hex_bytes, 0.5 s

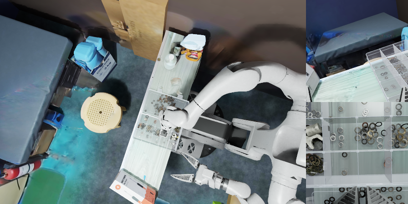R 72 1189 18, -1 100 -1, -95 -1 30, 9. L 128 1120 -226, -88 37 30, 42 30 86, 119. Camera 1278, 0 99 10, 100 0 0

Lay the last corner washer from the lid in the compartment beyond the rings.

9676CA8738147FF7F9EF0800800800800800800028
